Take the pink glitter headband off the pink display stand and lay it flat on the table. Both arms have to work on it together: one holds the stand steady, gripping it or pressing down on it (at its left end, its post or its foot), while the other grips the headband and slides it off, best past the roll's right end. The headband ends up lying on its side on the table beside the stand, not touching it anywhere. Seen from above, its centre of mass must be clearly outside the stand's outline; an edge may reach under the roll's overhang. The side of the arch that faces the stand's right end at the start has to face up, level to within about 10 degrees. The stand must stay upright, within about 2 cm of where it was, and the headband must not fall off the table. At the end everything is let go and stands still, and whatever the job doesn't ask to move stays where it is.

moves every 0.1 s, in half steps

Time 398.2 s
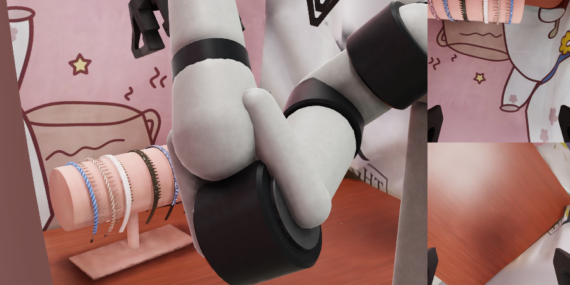C517 R547531534481596521523483596089e626475501 L485531449454563562421503439089e510547356

R485516491502480494460 L489512511496496495460
R469532484506462489460 L474522523495492491460
R451564465508436483460 L457540540488488486460
R442588457510420477476e467534533 L445550548485484483460
R434598454516412477492e468498495 L441552553483484482461
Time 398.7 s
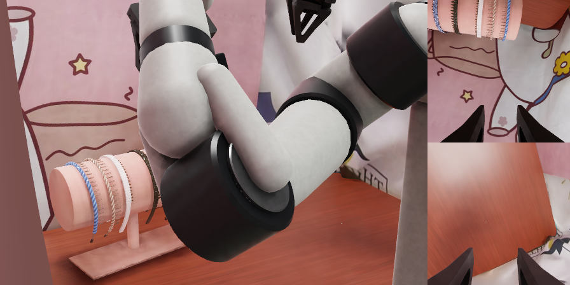C517 R537543529482596521480476595033e621483509 L476539457457573553428508431014e503542359

R430588450526402477500 L443552554485484481476
R425568447531402483500 L443552554485484481500
R432568455531414486500 L444552556485484481500
R442576460532420485500 L446552557485484481500
R441576459535420484500 L444552556483484482500
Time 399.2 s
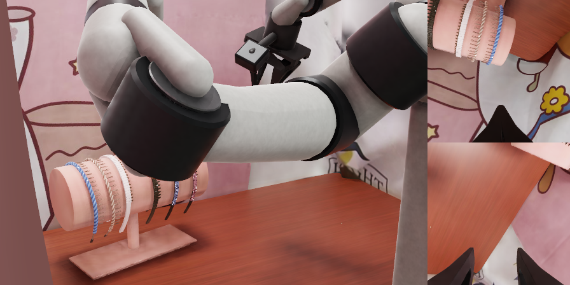C517 R521564518477593530416466542032e610482506 L462552470465586537441511420000e491529370

R443574463538422484500 L444554556483486482500
R440574469539424485500 L445554558486486482500
R443576466542426482500 L445552558486484482500
R443576466545428482500e395504466 L446552557483484482500e470414598
R450568466543436480500e395506456 L453548554486486482500e479416602
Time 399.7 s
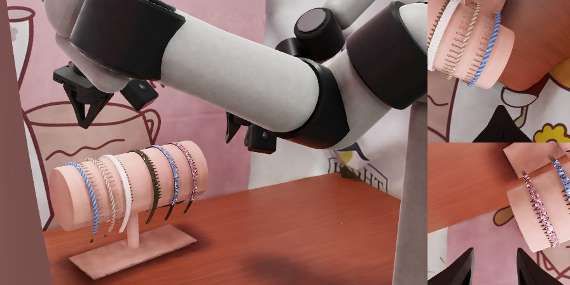C517 R509585509469584544406480472032e590484503 L448569482478596519456508410000e483515388

R452560470540442481500 L456528554489490489500
R462544478532456485500 L464506550493492492500
R474536485525468487500 L477520533492496491500
R485520491516482492500 L492524517493498492500
R491512498509490495500 L494518508
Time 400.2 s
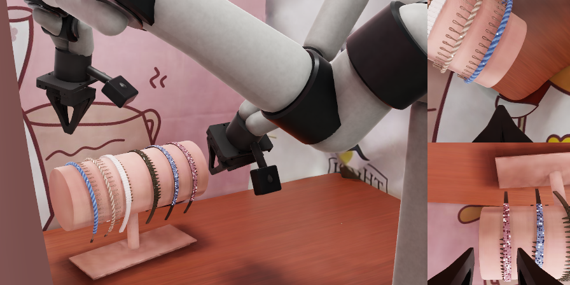C517 R502594504463578551418499442032e575487495 L441572490484598513463506407000e481506406

R495504504504496498500 L499504507e504482518
R498500509 L499500504e503482512
R501500506 L499494504
R501500506 L501488511
R501498506 L503490510
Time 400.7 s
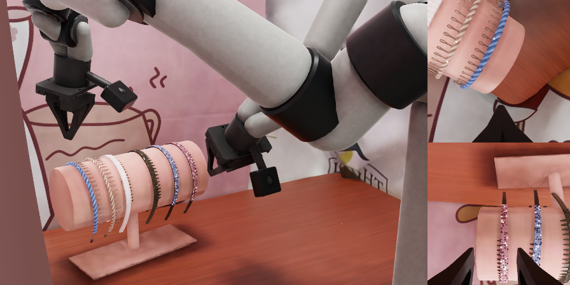C517 R502594504463577551419500442032e574487495 L440574489485598512463505407000e481505407

R501500506 L502492507
R501500506 L501492506
R501498506 L500496503
R499498504
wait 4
R482522514 L490524513
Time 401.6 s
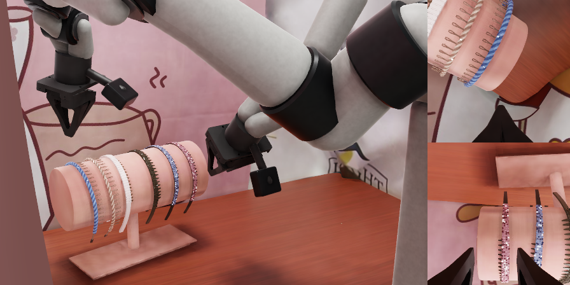C517 R501595506463577552419500442032e574489495 L440573491484598513463507407000e482505409

R465546529 L480548525
R459564534500498500500 L476568524
R462568523 L481580521
R468550515 L485566509e505518549
R477534510 L494554498e504508531
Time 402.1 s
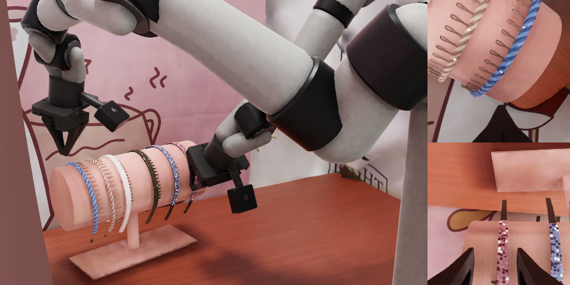C517 R493606515463576553419501442032e569500497 L436586497486598514463508407000e482509419

R486522505e503528515 L503536492
R492516504e508524516 L502520494
R498510499 L500516490
R499504507 L499510492
L496508492e502492501
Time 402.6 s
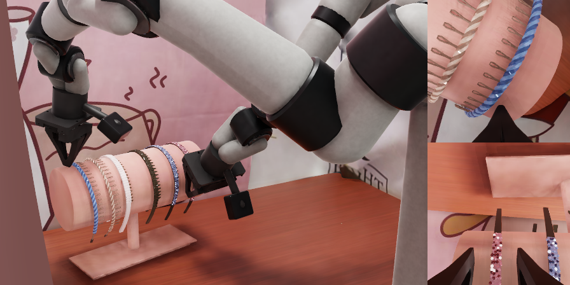C517 R491609515462577552420501440032e568504499 L437589497485598514463507408000e482510420

L498506493e502492504
L495504494
L498506496
L496506495
L496506495
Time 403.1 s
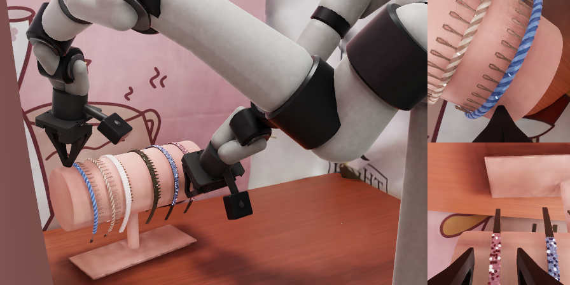C517 R491609515462577552420501441032e568505499 L437589496485598514463507408000e482509421

L496506495
L498504496
L498502496
L497502498
L497502498
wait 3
R500498503500498500468 L501504496
R499496504500498500468 L502508494
R499496504500500500482 L501506496
R499498502500500500494 L501506496
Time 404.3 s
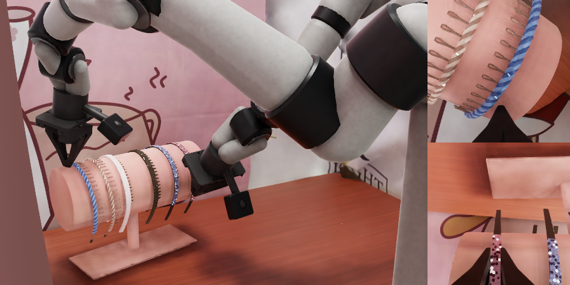C517 R491609515463577552420501440007e569505500 L437589496484598513462507408000e482508421

R502494501499500502494 L501506496
R505490504499500502494 L501506496
R515490514 L501506496
R523494516e525496520 L501506496
R537498524e533496523 L501506496
R544500532 L502506497e502492507
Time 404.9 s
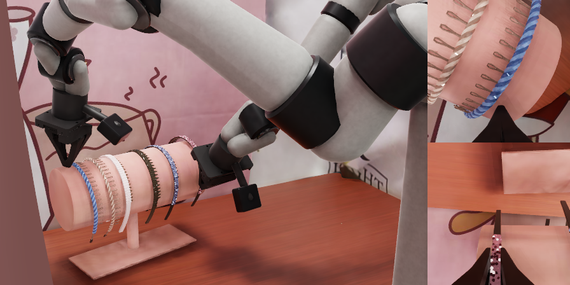C517 R496608519462577551420500441007e573503503 L437589496484598514462508408000e482508420

R541502529 L502506497e502492507
R538500527 L501504496
R527494521 L506504499
R522496517 L503504500
R513496510e522504514 L504504498
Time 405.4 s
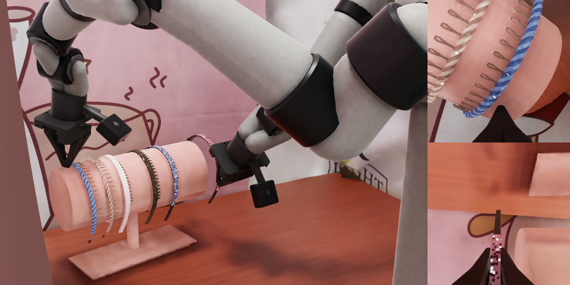C517 R503608525462577551420500441007e578502505 L436589496484598515463508408000e482507421

R509498505e521508516 L504504498
R507502501 L504504498
R505504494 L504504498
R501502493 L504504498
R501502493 L504504498
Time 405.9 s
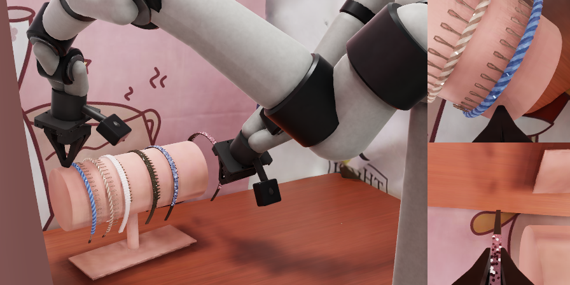C517 R504608526462577552419500441007e581502507 L436589496484598515463508408000e482507421

R501500496 L504504498
L504504498
L504504498
L504504498
L504504498
L504504498
L504504498
L504504498
L504504498
R515510514513490490494 L504492498
R532520527527482478494 L504480498
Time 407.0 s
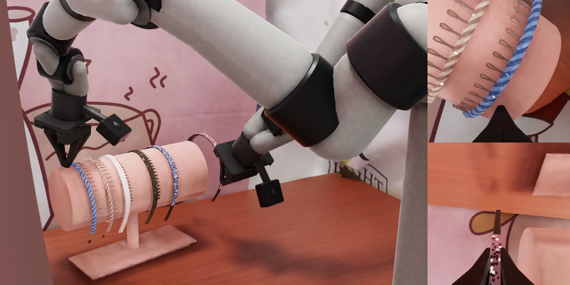C517 R507609527463576553422506437007e580502506 L436589495484598514463507407000e482507420

R553532543544470463494 L504456498
R548530550553462458494e474510485 L508432503
R542528547558458454494e473520486 L508412509
R540530543558460454494 L510406510
R538536532555458452494 L509426507
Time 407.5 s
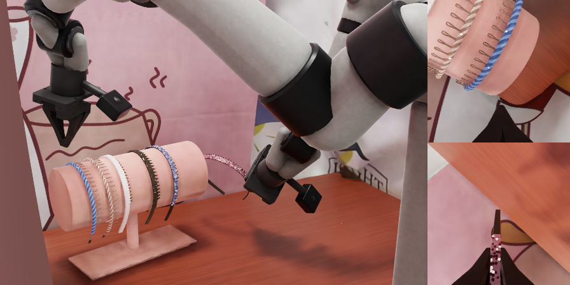C517 R520617538468558575459563434007e575506503 L437578493484598512463505407000e483501417

R526532528554458453494 L509444505e502484481
R528530529556460454494 L508464506e499496484
R529530528556460454494 L507474511
R524530521549464460494 L509484512
R521528522545470464494 L510486510
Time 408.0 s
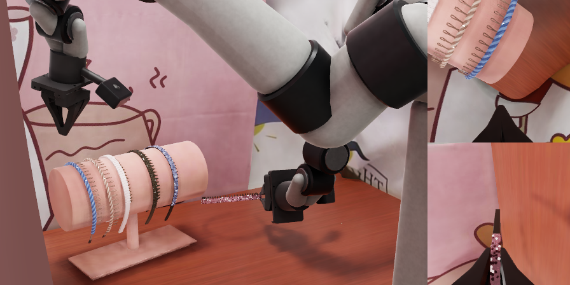C517 R525623544457534583511594467007e575519506 L437574492483598511463504407000e483500415

R517528518534478473494 L507484511
R511528511526484480494 L507484511
R507526508515490487494 L505488509
R504526505508494493494 L504492505
R500518503e518530509 L500494503
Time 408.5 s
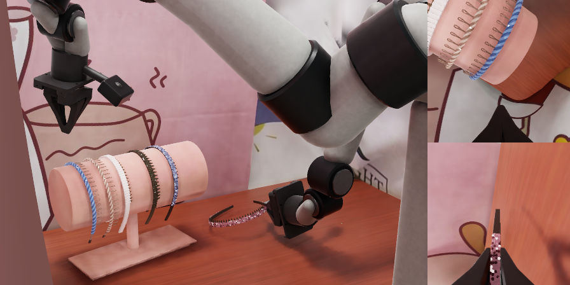C517 R527629546451527583526595485007e577529506 L438573493484598512463506407000e483500415

R500514503e523526510 L500494503
R508510503 L500496503
R512510501
R504504501
hold
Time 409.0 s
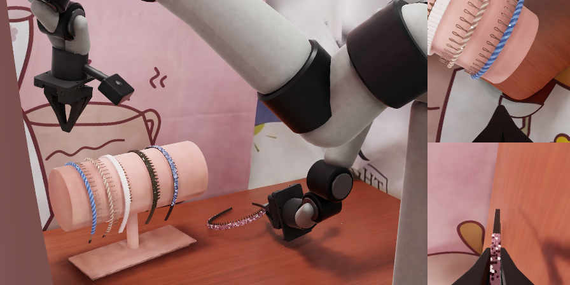C517 R527630546451526583526595485007e579532508 L438573494485598513463506407000e483499415

hold
hold
R502502501500502500538
R502502501500502500538
R502500501500500500531
R500498503502500501511
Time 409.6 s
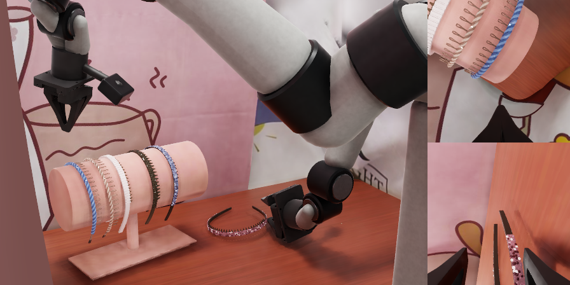C517 R527631546451527583526595485043e579532508 L438573494484598513463506407000e483499415

hold
R498498503
hold
hold
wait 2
R503498492
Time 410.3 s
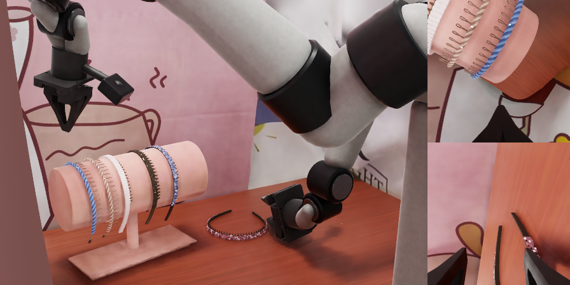C517 R527631546451526583526596485043e580532508 L438572494484598513463506407000e483499415

R508498486
R514492473
R524486463e529496518
R524460466e539476525
R524440473
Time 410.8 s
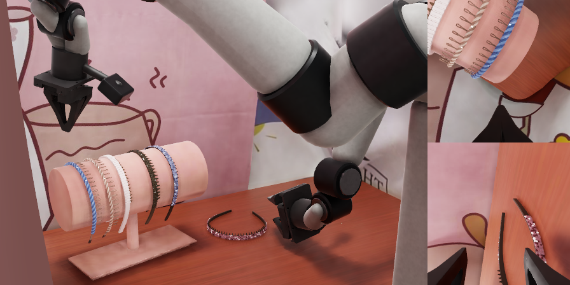C517 R531626538451527583525595484043e584530510 L438572494484598513463506407000e483499415

R519436482
R509438495
R503456500e532480515
R503474500e532496515
R506492502
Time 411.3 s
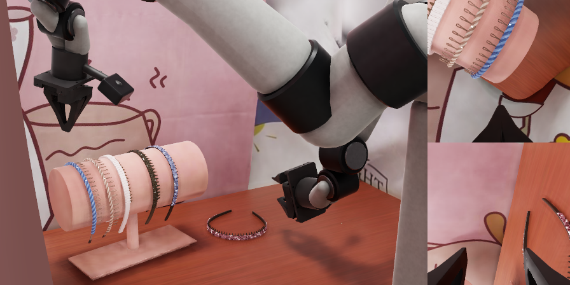C517 R532615537452525584525596485043e589523513 L438572494484598513463506407000e483499415

R508502496
R501500496
R501500496
R499500494
R499500494
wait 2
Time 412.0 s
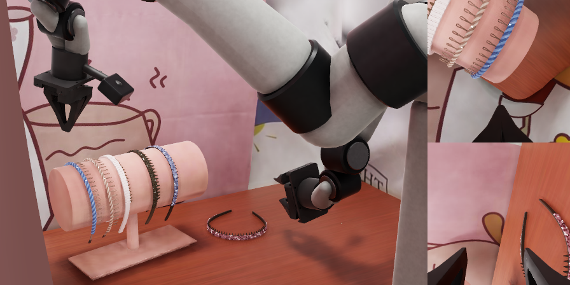C517 R533616536452526584525596485043e589523514 L438572494484598513463506407000e483499415

hold
hold
hold
hold
hold
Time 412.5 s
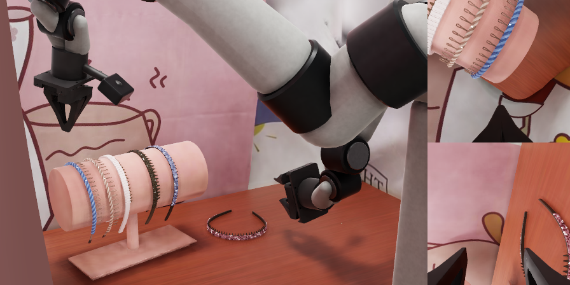C517 R533616536452526584525596485043e589523514 L438572494484598513463506407000e483499415

hold
hold
hold
hold
hold
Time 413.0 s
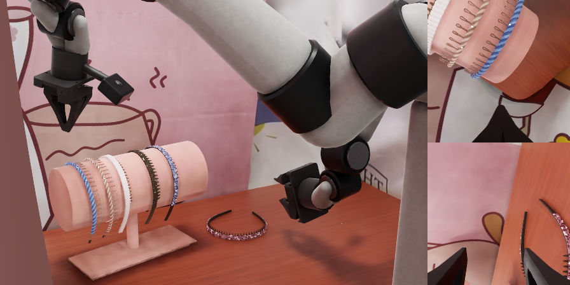C517 R533616536452526584525596485043e589523514 L438572494484598513463506407000e483499415

done
